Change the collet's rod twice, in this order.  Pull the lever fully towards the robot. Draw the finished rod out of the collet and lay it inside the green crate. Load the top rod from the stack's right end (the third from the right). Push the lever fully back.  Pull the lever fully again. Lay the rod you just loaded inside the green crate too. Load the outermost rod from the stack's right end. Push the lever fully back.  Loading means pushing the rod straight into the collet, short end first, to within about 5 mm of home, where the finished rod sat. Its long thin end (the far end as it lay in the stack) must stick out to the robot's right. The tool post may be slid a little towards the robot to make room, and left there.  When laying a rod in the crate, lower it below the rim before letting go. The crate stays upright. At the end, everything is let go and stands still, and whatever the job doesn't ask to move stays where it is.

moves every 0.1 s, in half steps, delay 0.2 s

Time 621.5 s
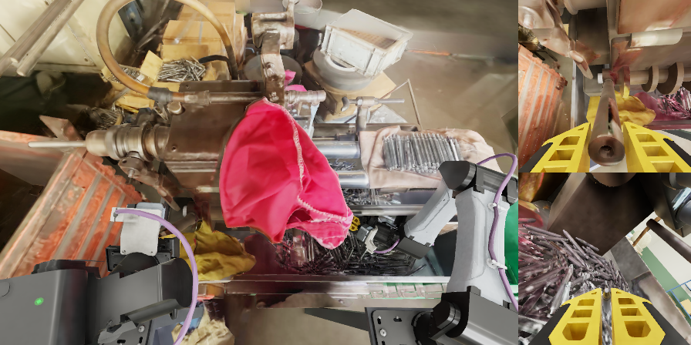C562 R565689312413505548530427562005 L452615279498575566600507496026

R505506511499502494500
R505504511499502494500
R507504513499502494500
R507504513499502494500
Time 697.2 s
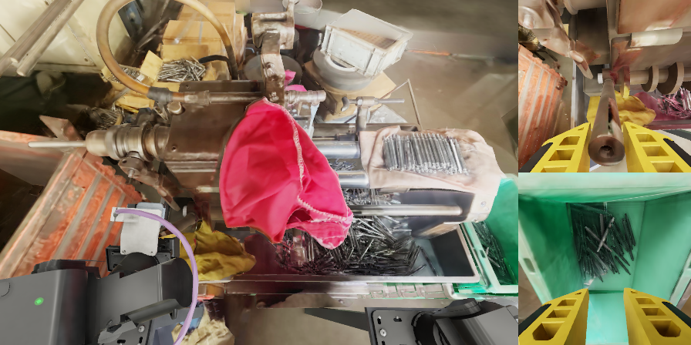C562 R694671283497600505400497495019 L452615279498575566600507496026

R507510507490416483500
R513506508490414481500
R517502506488412481500
R519500506488412479500
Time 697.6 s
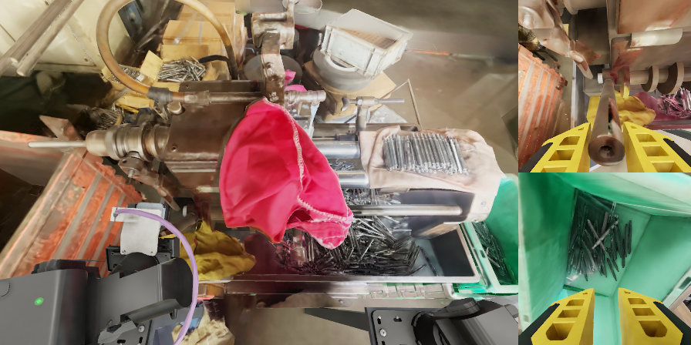C562 R692674285498600501407499464019 L452615279498575566600507496026

R519498508488412479500
R521496508486412478500
R527488509486412478500
R531484511487412476500
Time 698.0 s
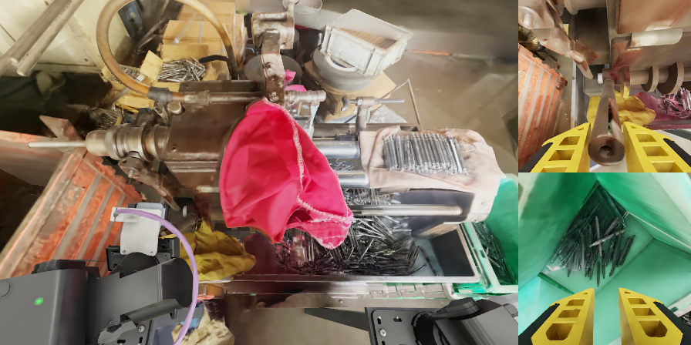C562 R690678286503600496432499427019 L452615279498575566600507496026

R531482511486412478500
R529480511484412478500
R535476514484412478500
R533474514484412478500
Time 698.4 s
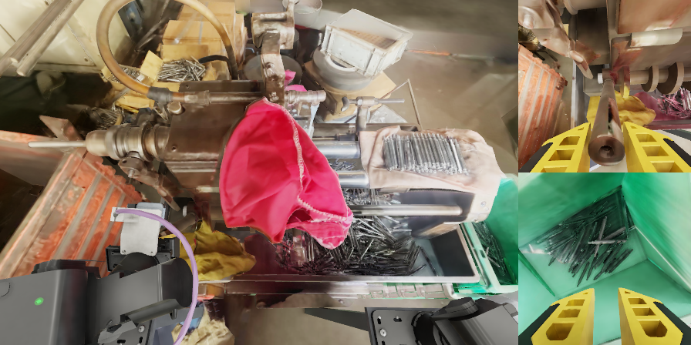C562 R689680287508599493466496406019 L452615279498575566600507496026

R535470514484414478500
R535470514484414478500
R538464516482414478500
R542460519483414476500
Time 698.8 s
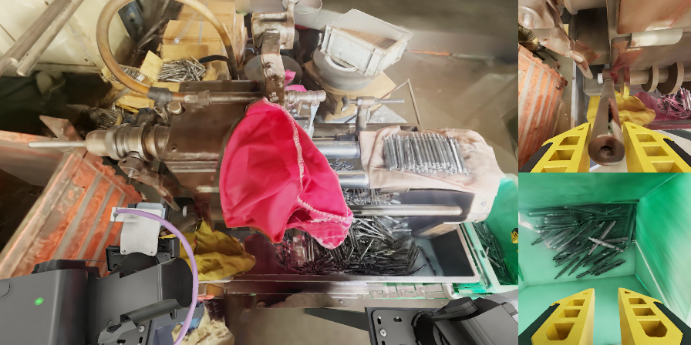C562 R687682287512599490500490401019 L452615279498575566600507496026

R544458521483414476500
R542456521482414478500
R546452523482414478500
R546450523480416478500
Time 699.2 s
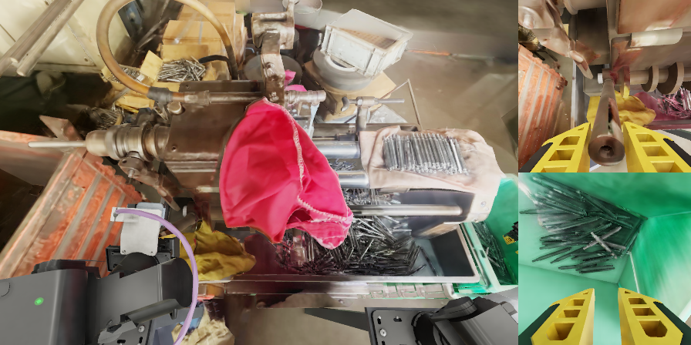C562 R686684287518598487543480412019 L452615279498575566600507496026

R546450523480416478500
R544448525480416478500
R548490523486438478500
R552532524494460479500
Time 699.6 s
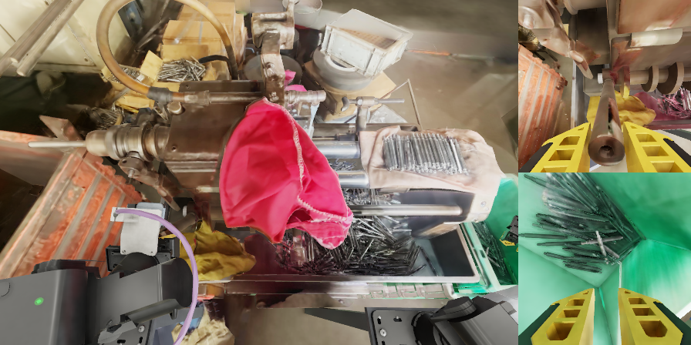C562 R686685287524596486573473437019 L452615279498575566600507496026

R552572524500478480500
R544610519502488484500
R529606509501492490500
R529582509501494488500
